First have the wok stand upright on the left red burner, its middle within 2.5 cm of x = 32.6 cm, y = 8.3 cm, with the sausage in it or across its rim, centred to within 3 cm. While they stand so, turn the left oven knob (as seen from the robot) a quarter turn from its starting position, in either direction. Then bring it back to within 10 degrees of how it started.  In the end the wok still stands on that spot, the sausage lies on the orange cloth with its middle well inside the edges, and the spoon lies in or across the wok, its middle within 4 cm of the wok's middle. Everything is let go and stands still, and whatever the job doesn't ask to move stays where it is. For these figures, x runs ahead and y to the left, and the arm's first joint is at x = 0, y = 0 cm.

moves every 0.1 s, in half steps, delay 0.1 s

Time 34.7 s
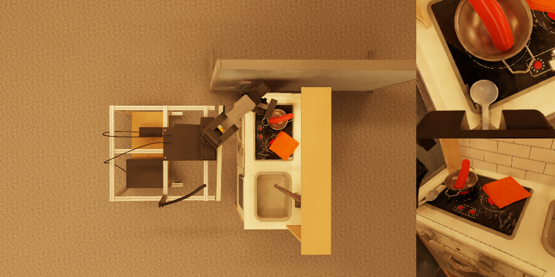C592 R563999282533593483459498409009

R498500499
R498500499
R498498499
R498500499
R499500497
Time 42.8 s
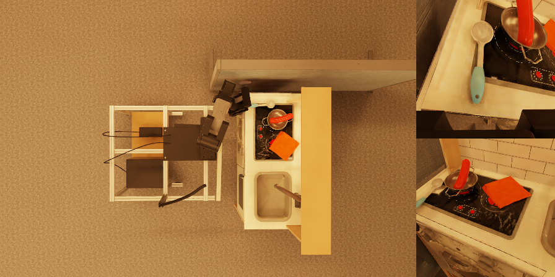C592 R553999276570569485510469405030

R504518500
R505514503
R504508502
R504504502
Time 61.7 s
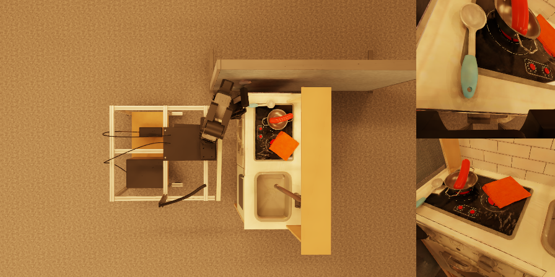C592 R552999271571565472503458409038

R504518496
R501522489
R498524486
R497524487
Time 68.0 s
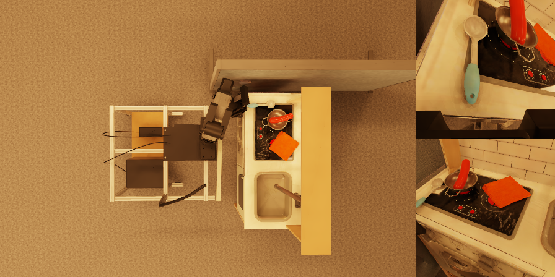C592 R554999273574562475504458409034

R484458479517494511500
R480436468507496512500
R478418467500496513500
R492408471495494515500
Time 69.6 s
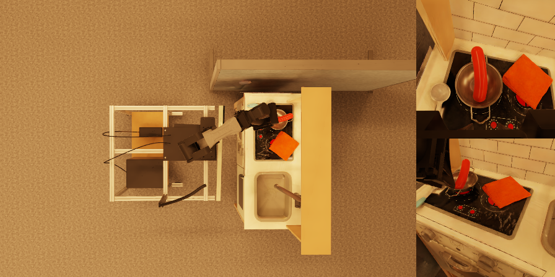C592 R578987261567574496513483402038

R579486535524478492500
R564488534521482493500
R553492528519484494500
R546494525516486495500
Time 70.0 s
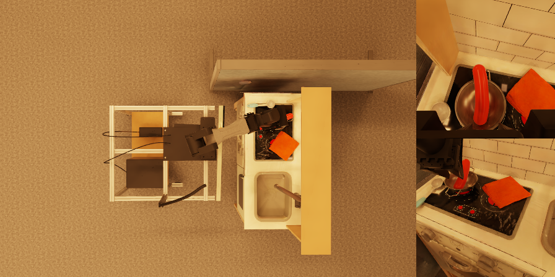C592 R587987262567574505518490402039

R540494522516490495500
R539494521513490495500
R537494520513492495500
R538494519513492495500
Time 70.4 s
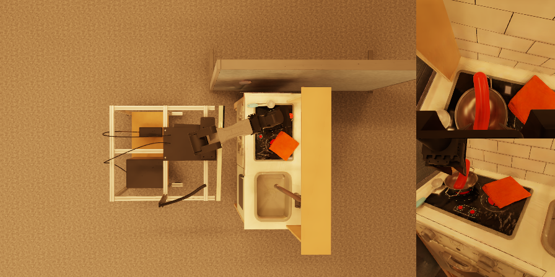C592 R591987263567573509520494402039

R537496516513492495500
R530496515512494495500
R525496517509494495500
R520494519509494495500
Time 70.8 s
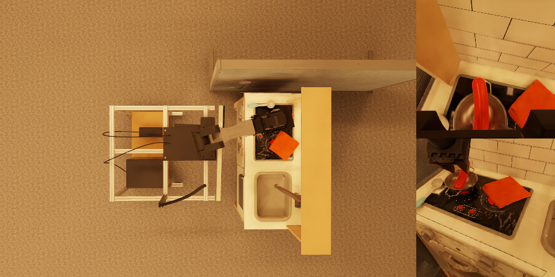C592 R594987263567573511521496402039

R518496518509494495500
R518496518509494495500
R517496515509496495500
R516496512506496496500
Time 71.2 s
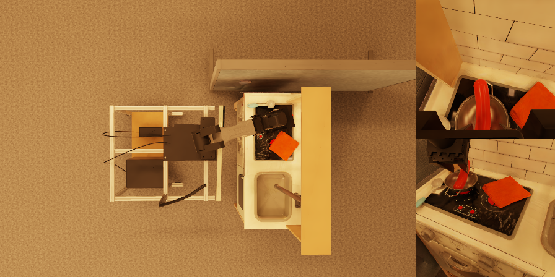C592 R594987264567573513522497403039

R512496508
R506496505
hold
hold
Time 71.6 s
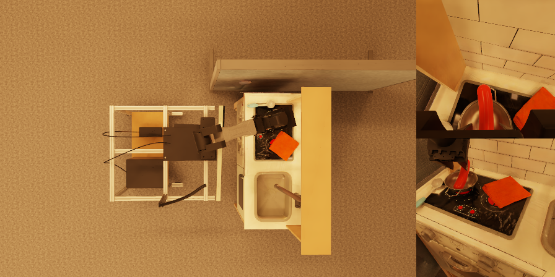C592 R596986265568571516524499403039

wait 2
R506518496500506500500
R511530496501508498500
R512534495501510498500
R505538494500510500500
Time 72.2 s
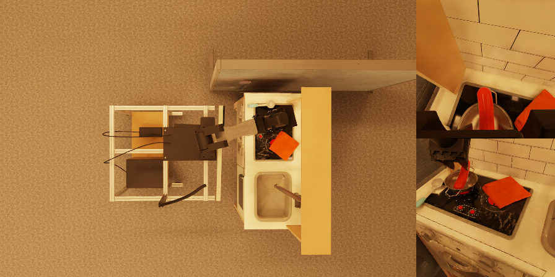C592 R598987266569570516524499403039

R499540493500510500500
R495540493499508502500
R490538493499508502500
R490532493499506502500
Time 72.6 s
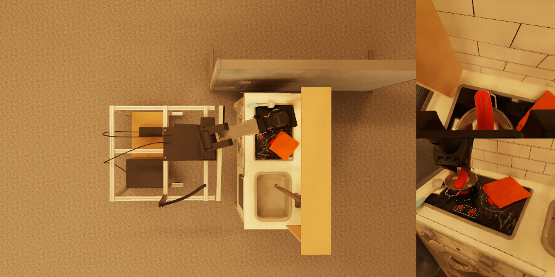C592 R600991265570569515522499402039

R490532493499506502500
R489534495498506504500
R487534494498506504500
R485530495498504504500
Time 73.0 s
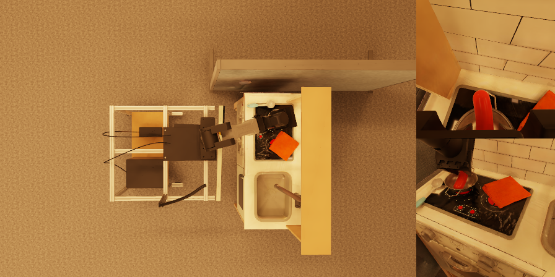C592 R600993265571569514521499402039

R485524495
R485520495
R485520495500504504500
R482520496499504506500
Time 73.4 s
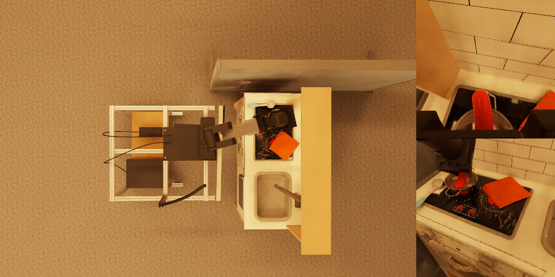C592 R601994265572568514520499402039

R482522496499504506500
R483520494499504506500
R488512496
R496504498
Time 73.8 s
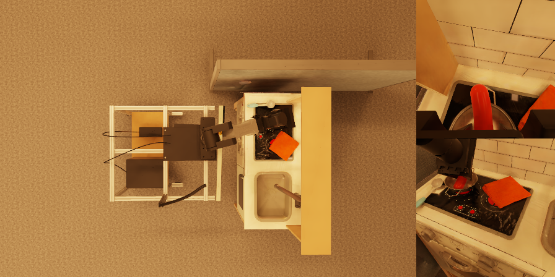C592 R599996265571569513519499402039

hold
R500500500500500500495
R499500502500498500495
R500500500500498500493
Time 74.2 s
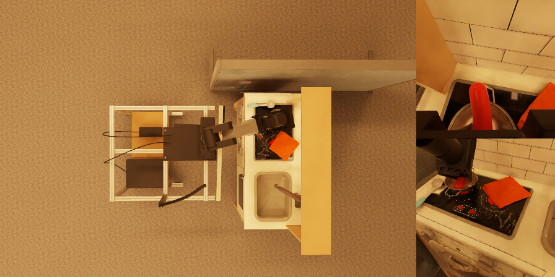C592 R598997264570570513518499402034

R500500500500500500493
R499500502500498500493
R499500502500498500493
R500500500500500500495
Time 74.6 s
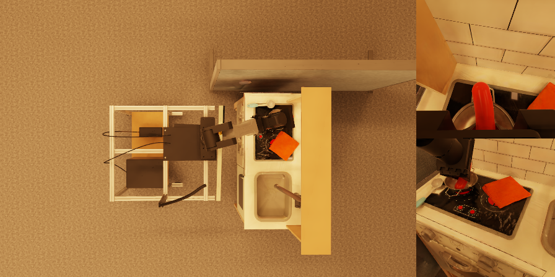C592 R598997264570570513518499402026

R499500502500500500495
R499500502500500500507
hold
hold
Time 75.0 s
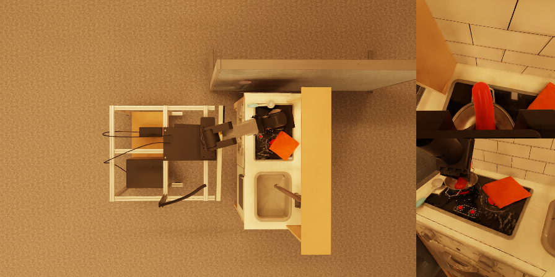C592 R598997264570570513518499402025

hold
R502492501
R506484501
R510468503
R513454502
R513436502
R508424502
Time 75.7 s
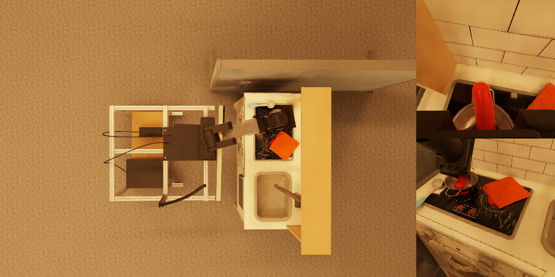C592 R599996264569571512518499402025

R504436502
R502456501
R498478499
R496484498
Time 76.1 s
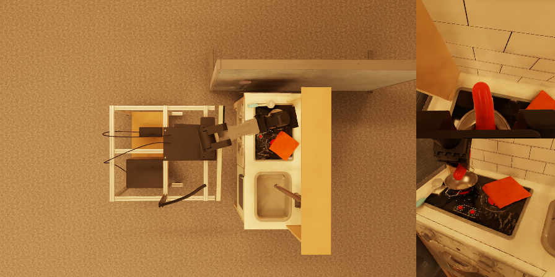C592 R600988265570570513518499402025

R500482500
R504480500
R506478501
R508478502
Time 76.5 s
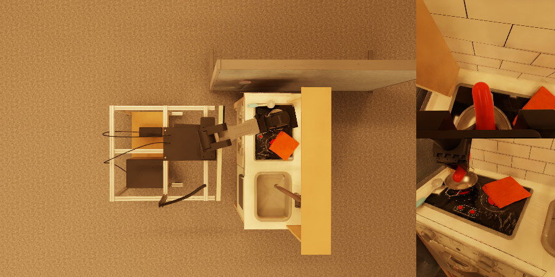C592 R599989264569572512518499402026

R506484501
R503496499
hold
R498504499
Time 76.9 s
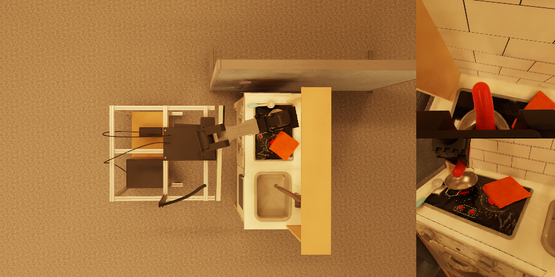C592 R600986265571570512518499402026

R498504499
R498504499
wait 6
R498504481499504506500
R497504461499510511500
R496502436497516519500
R499500417497520523500
R496502427498516521500
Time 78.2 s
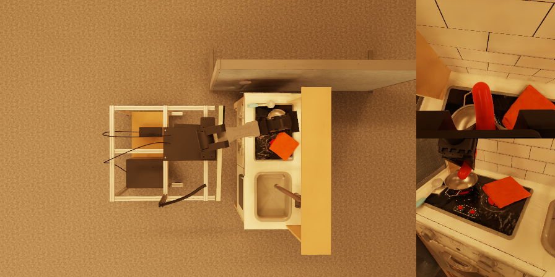C592 R600986258568573507511499401026

R489510428498514526500
R482516429498512530500
R484516434499510529500
R487518440498510526500
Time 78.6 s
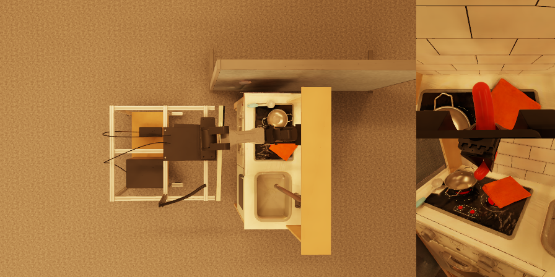C592 R600985244561579498498499400026

R485522453499508524500
R488524461499508524500
R488522465501506521500
R493516474499504515500
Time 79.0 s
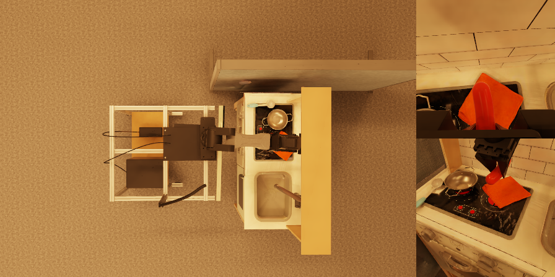C592 R599987236552585493490498401026

R493518483499502511500
R496520489499502511500
R500522491499502511500
R501524489499504511500
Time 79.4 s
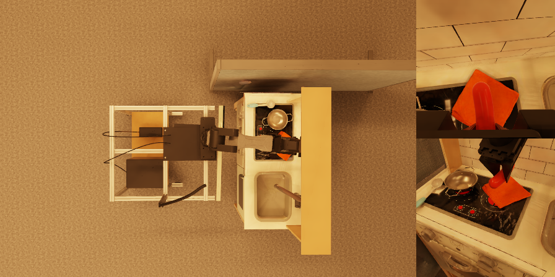C592 R598988234547588492487498401026

R501522489498506508500
R500522487498506508500
R501516489499506506500
R503510490
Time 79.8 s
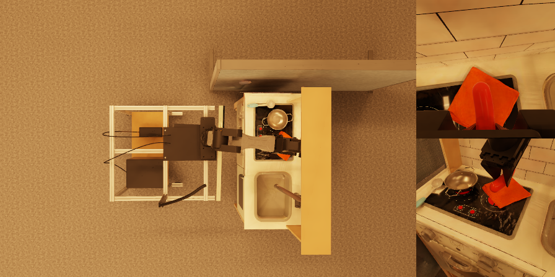C592 R598992233543590491486496401026

R504506493
R505504494
R504504496
R504504496
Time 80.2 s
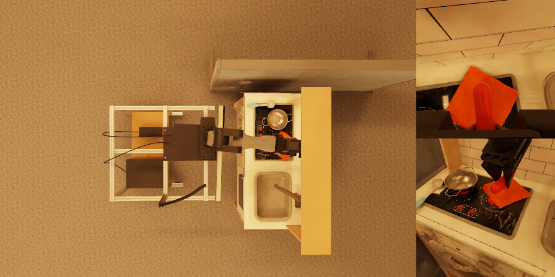C592 R598992233542590490485496401026

R503504495
R502502496
hold
hold
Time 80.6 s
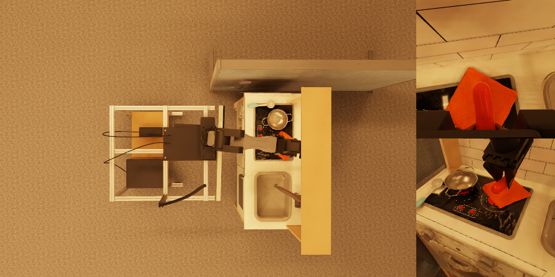C592 R598992232541590490484496401026

hold
R499510502
R497518501
R497524501
R497524501
R497526501
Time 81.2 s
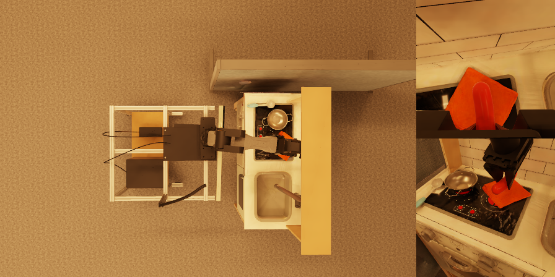C592 R598993232541591490484496401026

R496528500
R496530500
R496526500
R497522501
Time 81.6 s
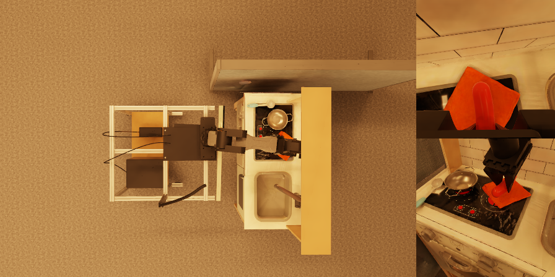C592 R598996232541591490484496401026

R497518501
R497516501499498497514
R496514500501498498514
R495514502501498498510
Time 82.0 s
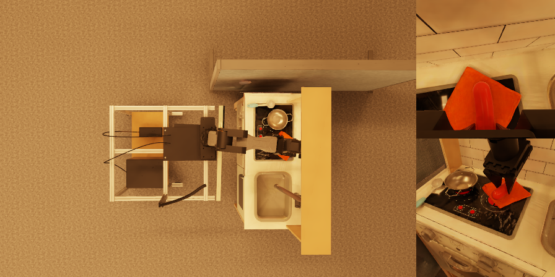C592 R598997232541591490484496401036

R495512502
R495512502
R495508502
hold
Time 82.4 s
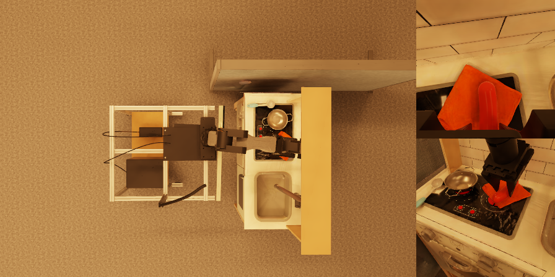C592 R597999232541591490484496401040

hold
hold
hold
hold
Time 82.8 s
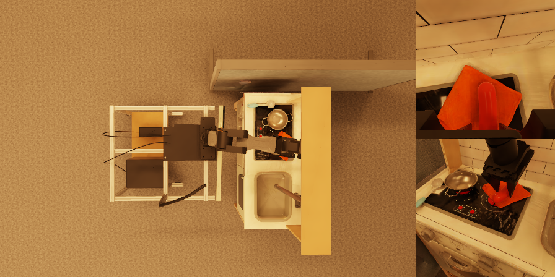C592 R598999232542590489484496401040

R490480502
R482460505
R469438514
R458420522
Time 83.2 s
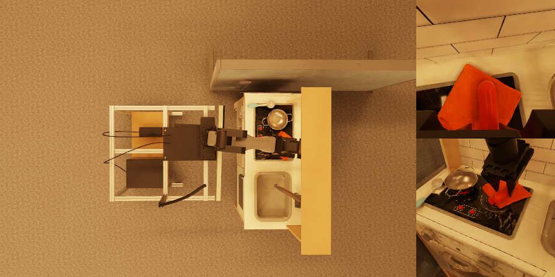C592 R597997232542590490484496401040

R453438546501496503500
R450464569502494505500
R448486586503492508500
R452500565502498510500
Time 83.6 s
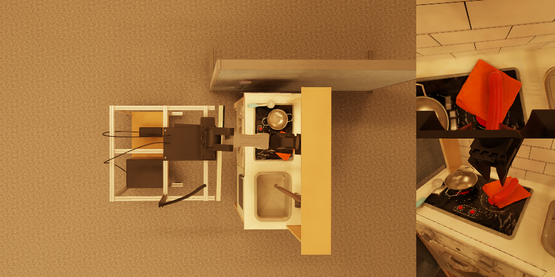C592 R593988239545589492489497401040

R449502557500500509500
R454498562499502506500
R451496572498500504500
R459494560
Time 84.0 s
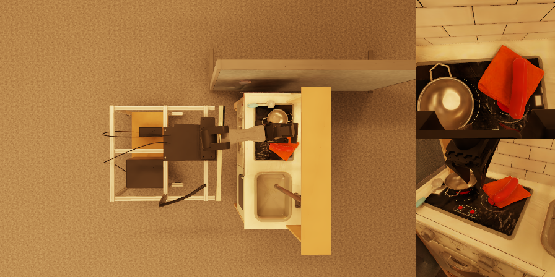C592 R587989250543590495495497400040

R459496556501502503500
R456498557500504504500
R451500567498502504500
R456498557
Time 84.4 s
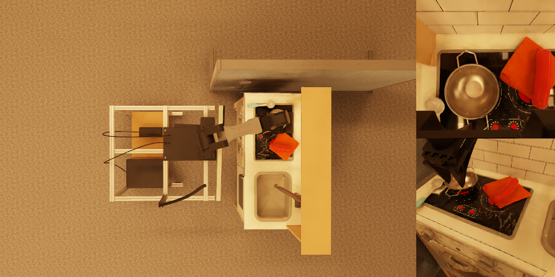C592 R582989261542591498499498400040

R455502551499504502500
R455504545499506502500
R455506542
R459506542499504502500
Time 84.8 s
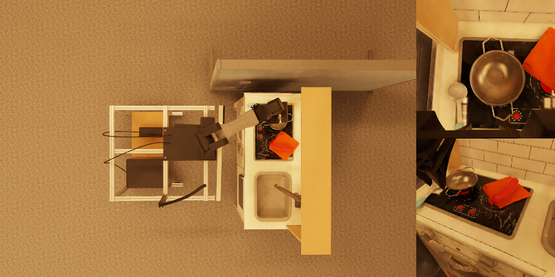C592 R576990271542591500503498400040

R469502527497506501500
R475502519497506501495
R477502515497506501495
R476502513497506501500
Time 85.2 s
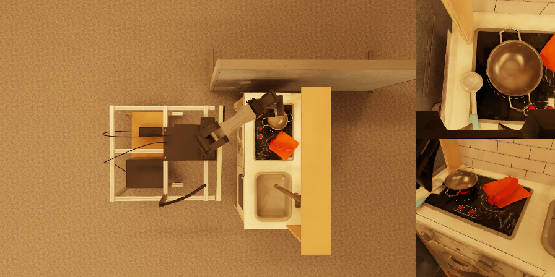C592 R572991277542591501504499400038

R477504511497506501500
R478504509497504501500
R480502508
R482502509
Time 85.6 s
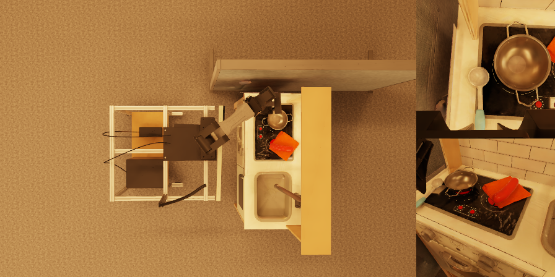C592 R569991280541591501504499400035

R486500506
R488500501496504500500
R490500497496504500500
R491500496495504502500
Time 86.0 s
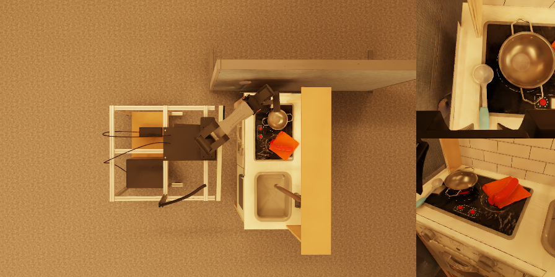C592 R568991282542591501505500400035

R491500496495504502500
R491502496496504503500
R493500496
R497500496
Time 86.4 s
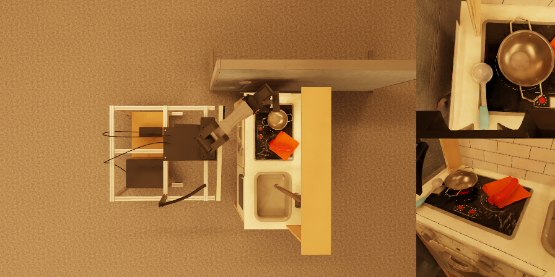C592 R568992282542591500504499400035

hold
hold
hold
hold
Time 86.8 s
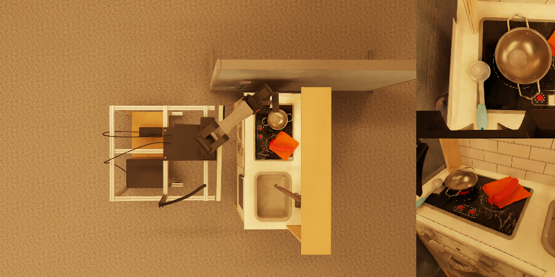C592 R567992281541591499502497400035

R503498504
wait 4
R505512507
R511524510
R513528511501498498500
R513528511
R510526507
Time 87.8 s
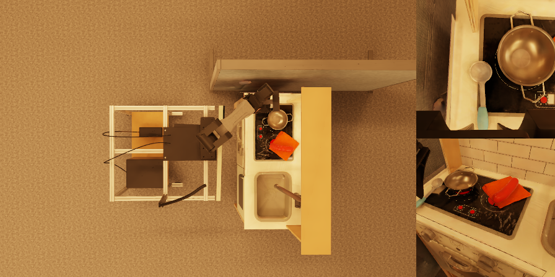C592 R567994281539592498503496400035

R504528504
R502530501
R500526500
R500524500
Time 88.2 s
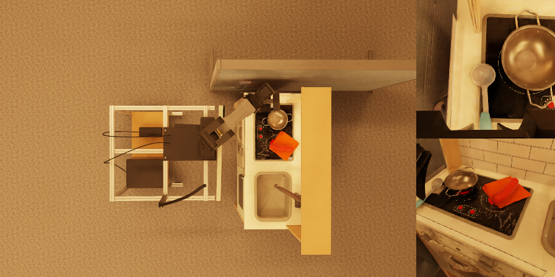C592 R569997282540591498503497400035

R498526499
R499524497
R497520496
R499514497
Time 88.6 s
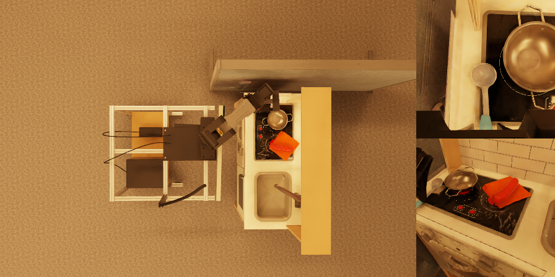C592 R569999283541591499503497400035

R498510499
R499510497
R497510496
R499506497
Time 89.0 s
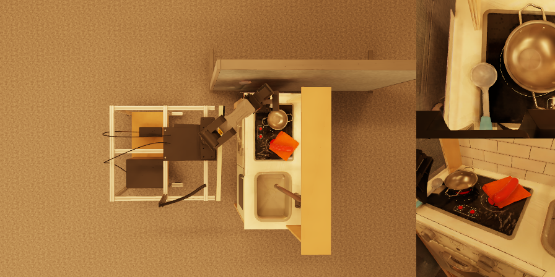C592 R569999283541591499503498400035

hold
hold
R498500499500498500495
R498500499500498500495
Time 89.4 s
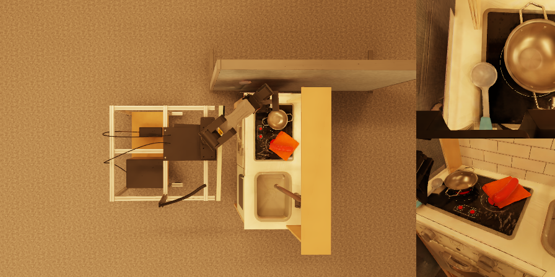C592 R569999283541591499503498400034

R498500499500500500492
R497500501502500501492
R498500499500500500495
R500500504502500501492
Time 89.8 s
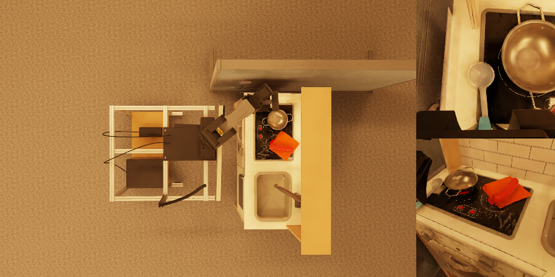C592 R569999281542591497504496400020

R499500506504500500495
R499498506504500500492
R499500506504500500492
R499500506504500500495
